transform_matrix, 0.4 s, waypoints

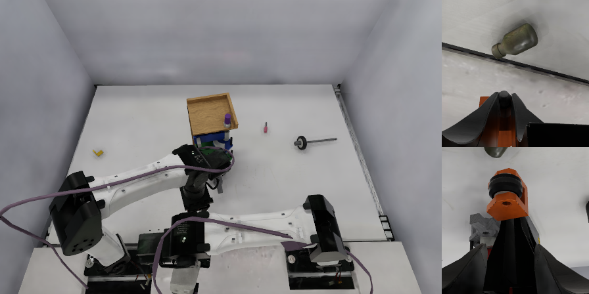R 64 64 164, 23 3 -97, 11 99 6, 36. L 121 66 108, 0 6 -100, 28 -96 -6, 10. Camera -109 9 852, 53 -2 -85, -2 -100 1
right matrix: -0.966 0.111 0.234 0.064 0.121 0.992 0.028 0.064 -0.229 0.055 -0.972 0.164; gripper: 0.036
left matrix: 0.959 0.282 -0.001 0.121 0.282 -0.957 0.064 0.066 0.017 -0.062 -0.998 0.108; gripper: 0.010

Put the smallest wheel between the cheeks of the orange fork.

right matrix: -0.822 0.471 0.320 0.126 0.510 0.859 0.045 0.027 -0.254 0.200 -0.946 0.178; gripper: 0.034
left matrix: 0.775 0.632 -0.004 0.141 0.632 -0.775 0.029 0.131 0.016 -0.025 -1.000 0.111; gripper: 0.000
